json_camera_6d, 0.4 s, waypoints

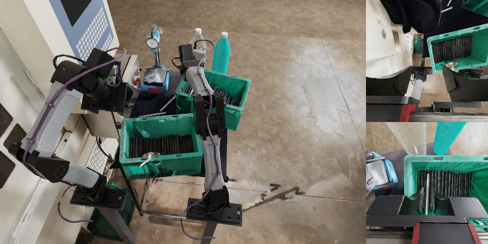R 60 -201 1178, 27 -15 95, 94 27 -22, 23. L -257 -39 862, 4 17 98, 99 9 -5, 87. Camera 956, 0 -62 -79
{"right": {"position": [0.060, -0.201, 1.178], "rotation": [0.228, -0.951, -0.209, 0.936, 0.274, -0.222], "gripper": 0.023}, "left": {"position": [-0.257, -0.039, 0.862], "rotation": [0.097, -0.981, 0.165, 0.994, 0.090, -0.055], "gripper": 0.087}}

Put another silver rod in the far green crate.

{"right": {"position": [0.059, -0.207, 1.162], "rotation": [0.228, -0.952, -0.206, 0.936, 0.272, -0.223], "gripper": 0.024}, "left": {"position": [-0.257, -0.039, 0.862], "rotation": [0.097, -0.981, 0.165, 0.994, 0.090, -0.054], "gripper": 0.087}}
